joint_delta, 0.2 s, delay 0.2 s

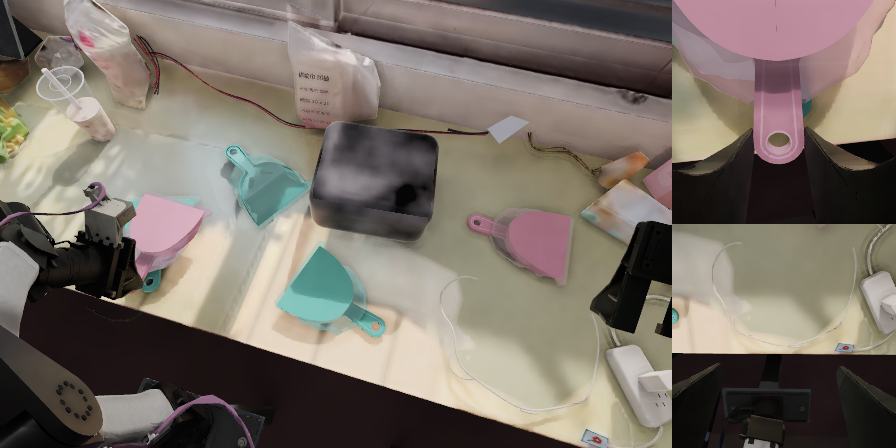R joints -12 85 110 -87 -5 -10, 271 -277 306, 48 -1 -88, -2 -100 0, 87. L joints 57 88 54 -45 26 55, 188 430 50, 45 -10 -89, -4 -100 8, 36. Camera 101 14 702, 41 12 -90, 28 -96 0

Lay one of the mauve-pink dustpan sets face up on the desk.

L473481646331516452464
